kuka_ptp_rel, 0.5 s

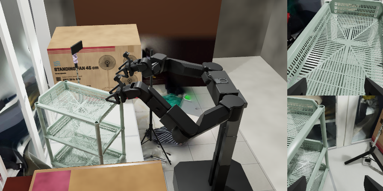R joints -100 9 78 -75 -33 -73 87, 736 -70 592, 90 -23 -38, -25 -97 0, 64. L joints 94 -33 -62 75 71 23 -54, 786 194 594, 90 -23 -37, -25 -97 0, 63. Torso joints 60. Base. Camera 693 1410 1422, -6 -82 -56, -100 7 0

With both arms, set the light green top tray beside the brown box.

R: GRIP(63.5)
L: GRIP(63.5)
SET_base({forward 20.9, left 15.1, turn_left -0.18})
